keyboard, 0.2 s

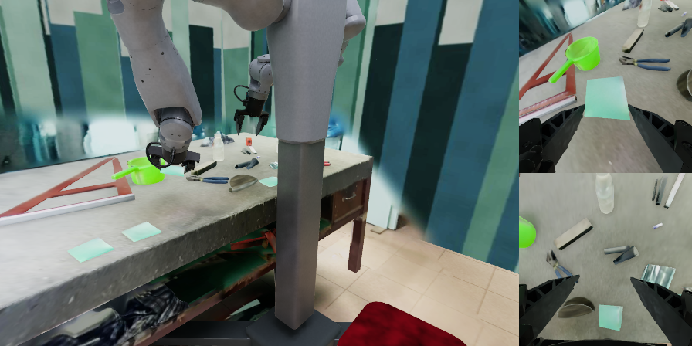R -47 219 1191, -23 96 15, 83 11 55, 81. L -267 276 860, -31 72 62, 95 22 22, 70. Camera 384, 0 31 95, 100 0 0

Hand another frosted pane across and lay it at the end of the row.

R> d38 r6 w29 i3 q8 l3 L> a24 f2 s48 k1 q8 l3 x13
